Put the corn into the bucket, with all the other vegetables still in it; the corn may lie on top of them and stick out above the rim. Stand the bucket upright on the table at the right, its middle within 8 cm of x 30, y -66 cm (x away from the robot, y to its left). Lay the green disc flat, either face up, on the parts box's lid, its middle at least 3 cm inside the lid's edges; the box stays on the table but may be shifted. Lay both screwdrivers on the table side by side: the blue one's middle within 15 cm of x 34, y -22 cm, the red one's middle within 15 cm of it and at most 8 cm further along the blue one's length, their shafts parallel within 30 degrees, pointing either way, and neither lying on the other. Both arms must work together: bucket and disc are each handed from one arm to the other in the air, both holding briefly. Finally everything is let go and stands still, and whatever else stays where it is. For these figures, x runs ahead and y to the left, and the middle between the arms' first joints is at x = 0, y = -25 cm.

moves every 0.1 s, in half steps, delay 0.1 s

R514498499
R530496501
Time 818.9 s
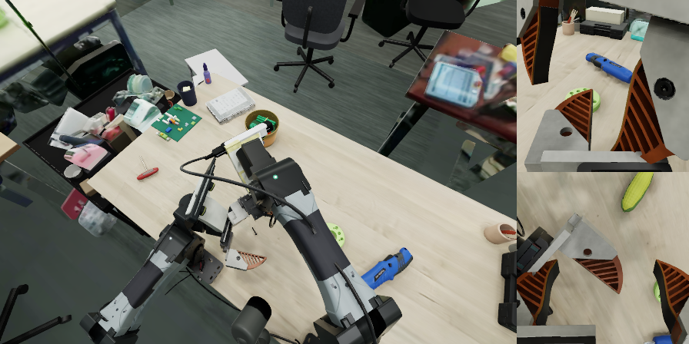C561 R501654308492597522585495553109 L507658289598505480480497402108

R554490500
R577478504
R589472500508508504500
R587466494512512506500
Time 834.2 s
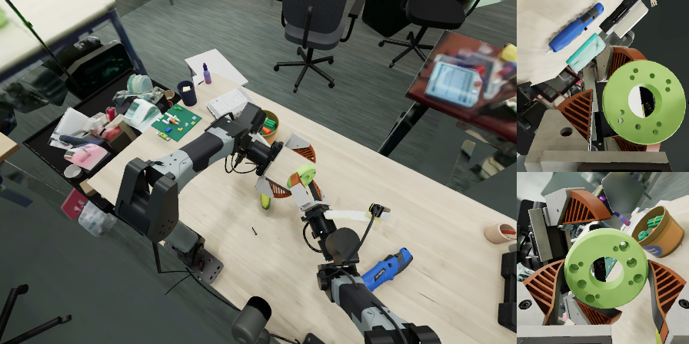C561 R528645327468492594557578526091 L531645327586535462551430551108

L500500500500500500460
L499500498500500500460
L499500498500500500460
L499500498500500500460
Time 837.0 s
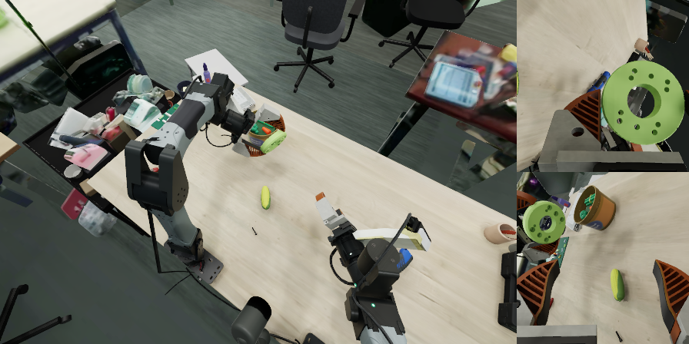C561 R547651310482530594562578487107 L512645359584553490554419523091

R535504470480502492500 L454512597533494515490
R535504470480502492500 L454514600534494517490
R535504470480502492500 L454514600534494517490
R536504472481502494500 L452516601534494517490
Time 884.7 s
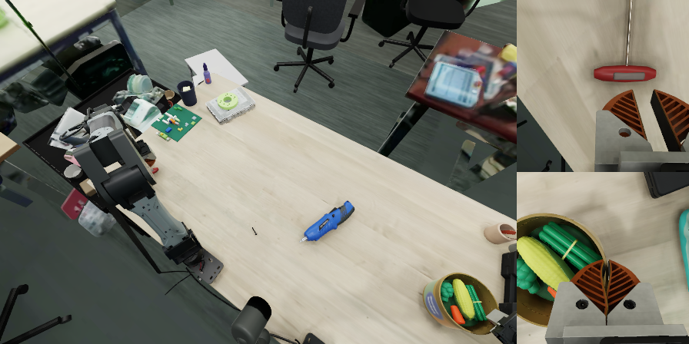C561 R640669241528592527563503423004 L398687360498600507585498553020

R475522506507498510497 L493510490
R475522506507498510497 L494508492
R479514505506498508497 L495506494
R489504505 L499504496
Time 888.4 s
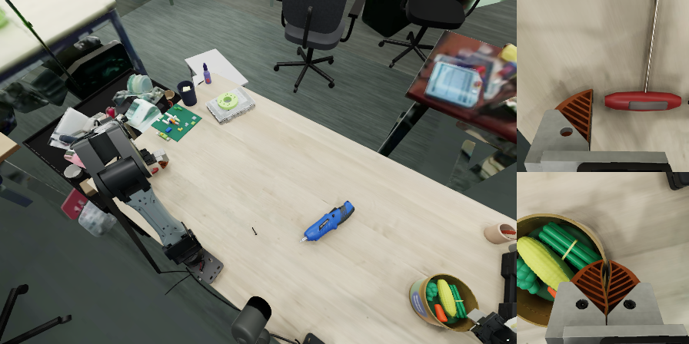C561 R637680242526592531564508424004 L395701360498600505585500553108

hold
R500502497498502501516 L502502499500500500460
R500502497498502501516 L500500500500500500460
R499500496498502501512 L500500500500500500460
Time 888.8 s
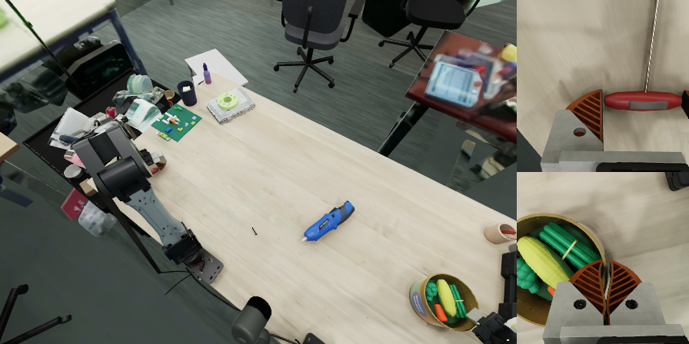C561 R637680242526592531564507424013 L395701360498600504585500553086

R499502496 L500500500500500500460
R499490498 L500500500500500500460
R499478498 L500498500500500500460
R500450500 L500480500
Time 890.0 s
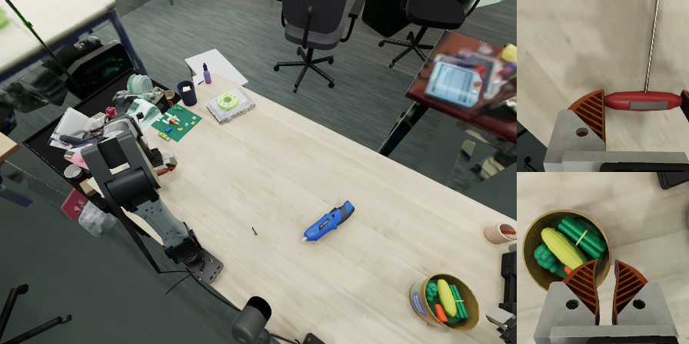C561 R636664241523593529563508423019 L409693356499600502592500539084

R510474500501500494500 L586464490506528501490
R508474501501500494500 L586466490507528503490
R510474503503500493500 L588470486507528500490
R510480503501500494500 L588472486507528500490
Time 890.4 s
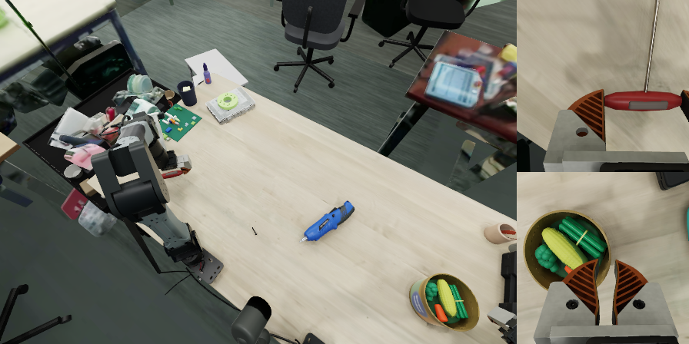C561 R636662241524593529563508423019 L423691353500600502597500524084

R504488502 L588472486507526500490
R503492500 L588474486506526501490
L587476484506524498490
L587478484506522498490
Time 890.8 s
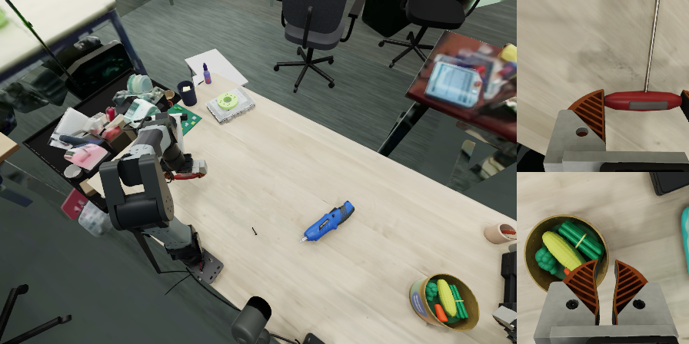C561 R637661241525592529564507423019 L437689350500600503600500506084

L589480483506520498490
L589480483506520498490
L588480481506520498490
L588482479504520499490
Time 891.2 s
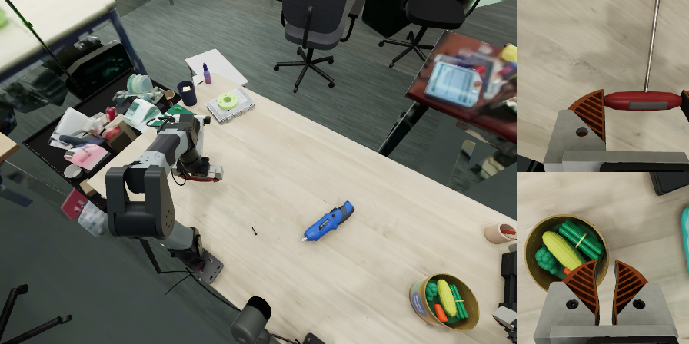C561 R637660241525592529564507423019 L451688347500600503600500490084

L586482480503518498490
L584484479503518498490
L585484481506518498490
L585482481506518498490
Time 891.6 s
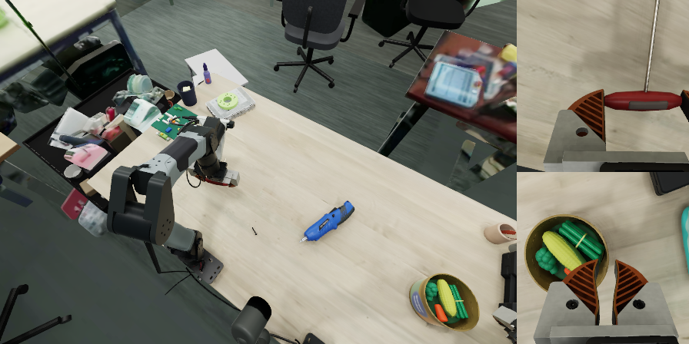C561 R637660241525592529564507423019 L465687343501600503597500475084

L586482483506518498490
L586482485505516496490
L586482493505516496490
L589482497505518496490
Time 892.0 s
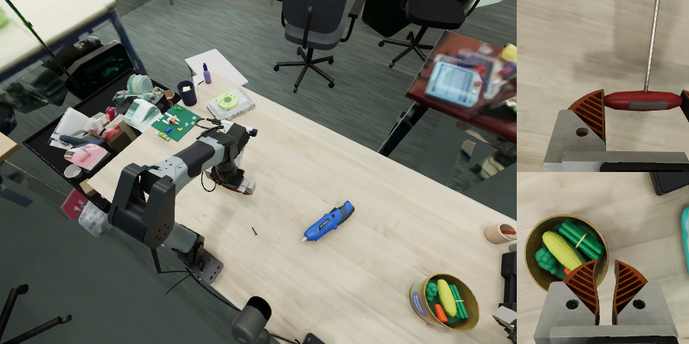C561 R637660241525592529564507423019 L479688338501600502592500461084

L592480498506518495490
L595480495508520494490
L596480497508520494490
L598480499508520494490
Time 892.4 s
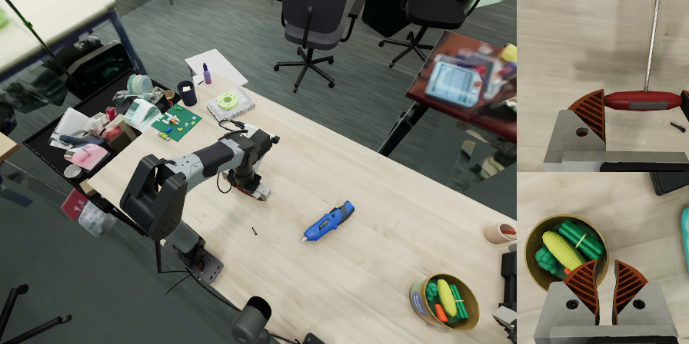C561 R637660241525592529564507423019 L491688335500600501586500448084

L600482499508520494490
L599482498507520493490
L601484496507520493490
L601486496507520493490
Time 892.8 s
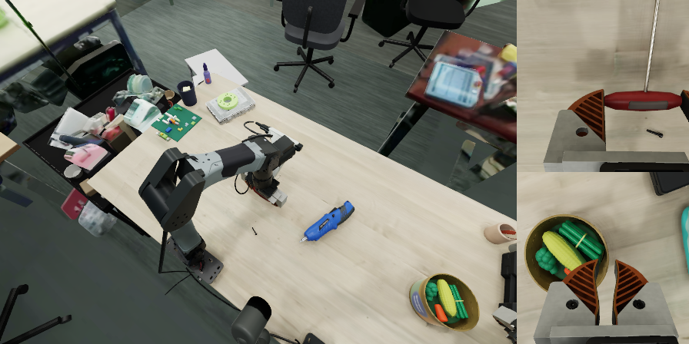C561 R637660241525592529564507423019 L505689332500600501577501437084

L603488492507522493490
L603490492507522493490
L603492492506522491490
L596498493506522491490
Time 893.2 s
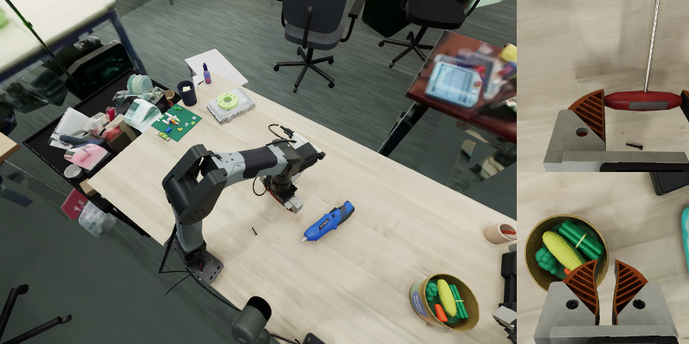C561 R637660241525592529564507423019 L519691330500600501568501427084

L586502493504522492490
L570500494505520494490
L553506499504514492490
L540508501504510492490
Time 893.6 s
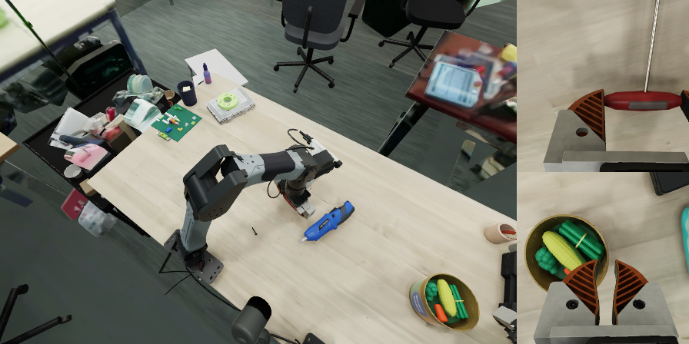C561 R637660241525592529564507423019 L529695328501600501561501421084

L531508502503506493490
L523510498502506496490
L520510498502506496490
L516510496502504496490
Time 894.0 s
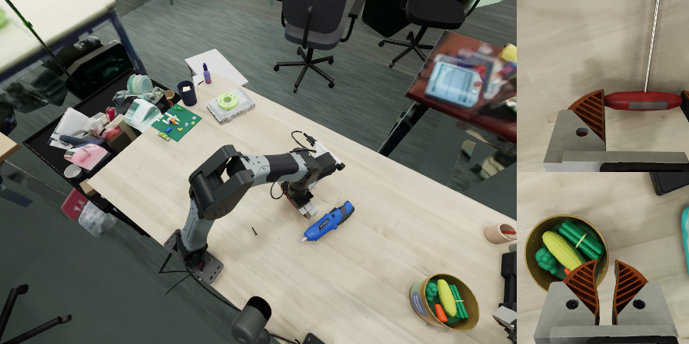C561 R637660241525592529564507423019 L531698329503600502559500419084

L511512492
L506514491
L505516489
L506510491
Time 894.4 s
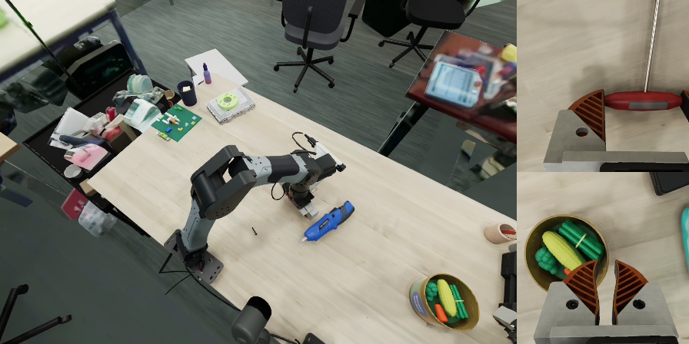C561 R637660241525592529564507423019 L533700329504600503559500419084

L505504489
L506500491
L506500491
L506500491
L506500491
L506500491
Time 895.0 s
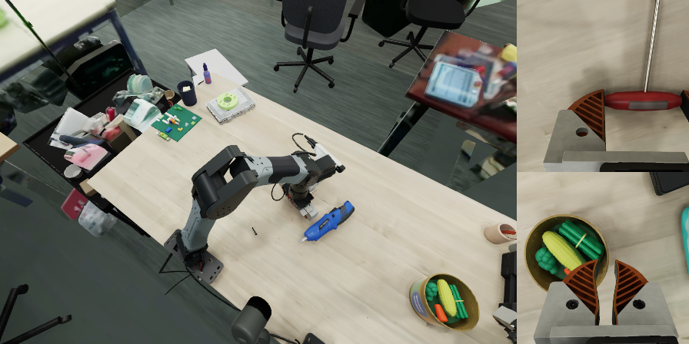C561 R637660241525592529564507423019 L533701329504600503558501419084

L504500492
L504500492
L503500493
L503500493
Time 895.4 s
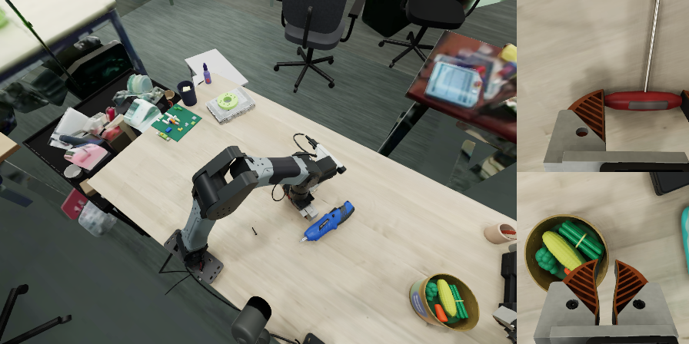C561 R637660241525592529564507423019 L533701329503600504558502418084

L501500494
L501500494
L501500494
L501500494
L501500494
L501500494
L501500494
L500500497
L500500497
hold
R500500500500500500540 L500500497497500500516
R500500500500500500540 L499498498498500501516
R500500500502500499540 L500500500500500500514
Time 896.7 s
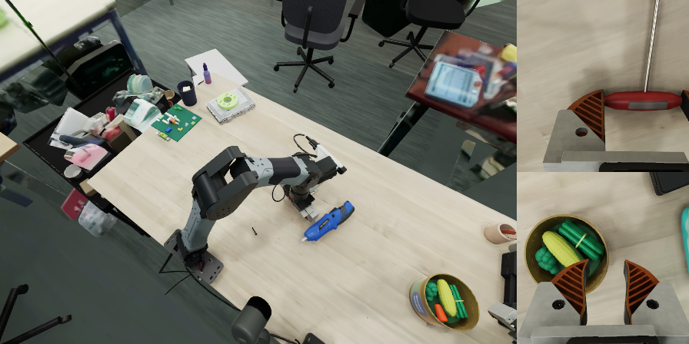C561 R637660241525592529564507423049 L533701328504600502557500418091

R500500500502500499540 L498496511
R498500501500500500538 L496486515506498501500
R498502501500500500519 L496474515506498501500
R500504500500500500505 L498446514
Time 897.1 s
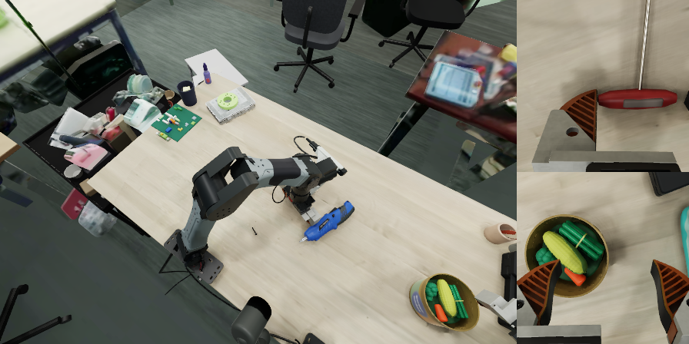C561 R637660241526592530564507423105 L533701326504600501557498418098

L507424517506500498500
L522420524510500490500
R498504501 L531416529512500486500
R498504501 L523420525511500487500
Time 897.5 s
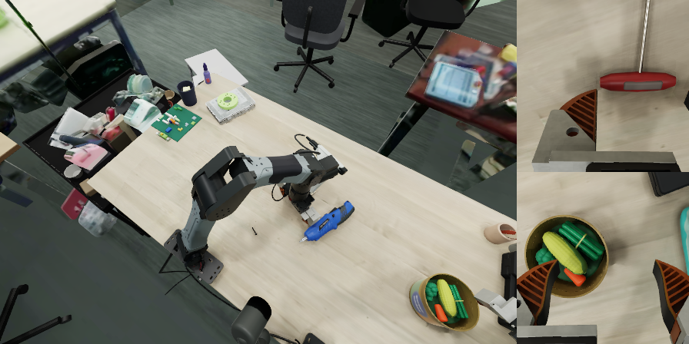C561 R637660241526592530564507423107 L531696325499600498557499418098

R497504500 L520424525512500489500
R497504500 L520428525512500486500
R497504500 L519434523511500487500
R497504500 L518440522512500489500
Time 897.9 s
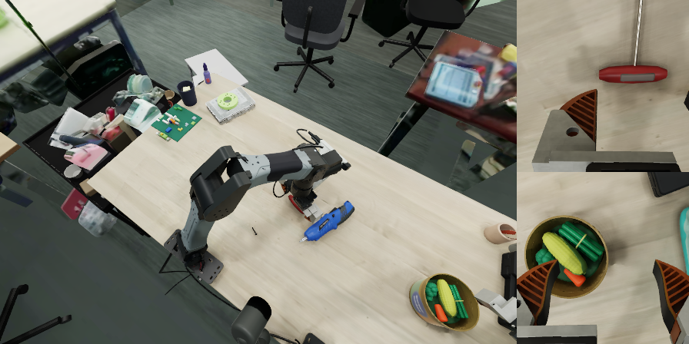C561 R637660241526592530564507423107 L532691325500600498557499418098

R497506500 L518442522512500489500
R497504500 L516442523512500489500
R497504500 L516440523512500489500
L516440523511500487500
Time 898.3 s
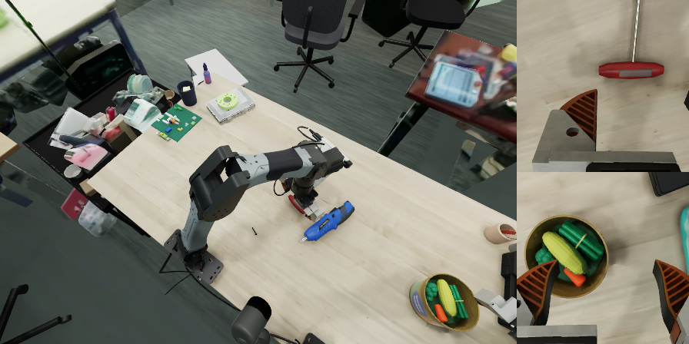C561 R637660241526592530563507423107 L532688325499600498557499418098

L516446523511498487500
L516452523512500489500
L515456521512500489500
L515458521512500489500
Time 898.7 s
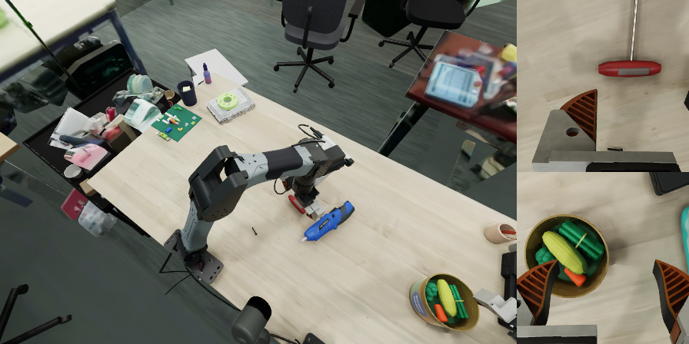C561 R637660241526592530563507423107 L532686326500600498557499418098

L512458521510500490500
L511458522510500490500
L511464519510500490500
L505476514508500494500
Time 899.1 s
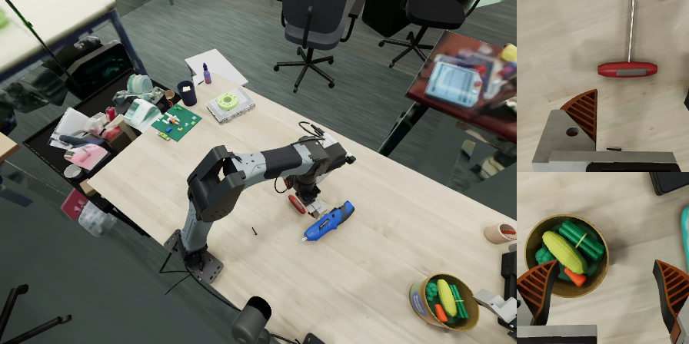C561 R637660241526592530563507423107 L534683326503600500557498418098

L499492508
L497502507
L498504504
L498504501
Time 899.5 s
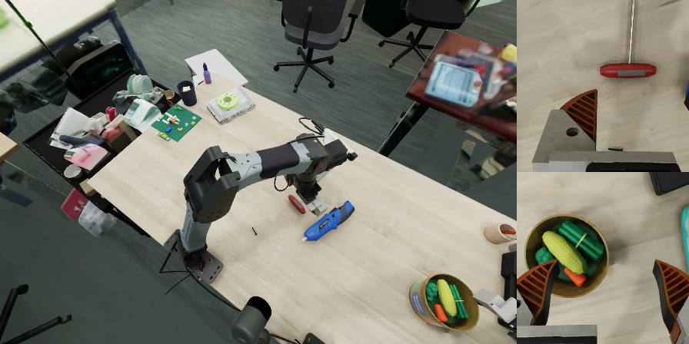C561 R637660241526592530563507423107 L534681327505600503557500418098

L498504501
hold
hold
hold
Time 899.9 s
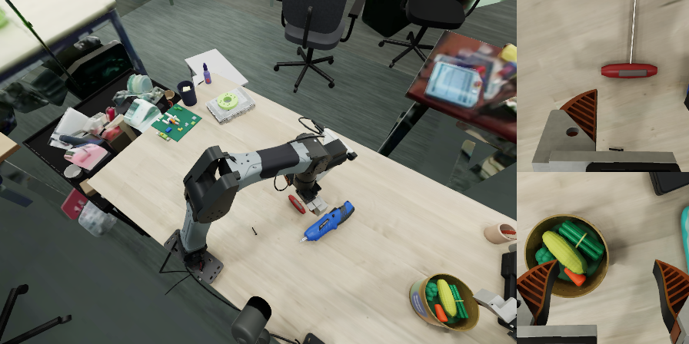C561 R637660241526592529563507423107 L534681328505600503557500418098

hold
hold
hold
hold
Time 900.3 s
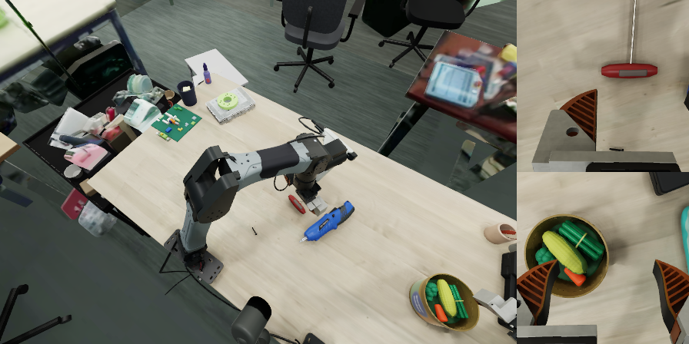C561 R637660241526592529563507423107 L534681328505600503557500418098

hold
hold
hold
hold
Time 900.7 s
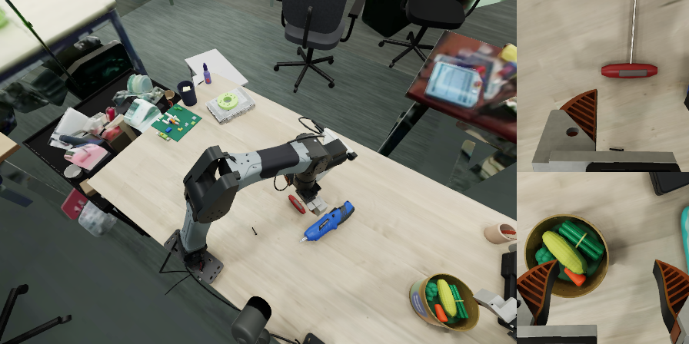C561 R637660241526592529563507423107 L534681328505600503557500418098

done
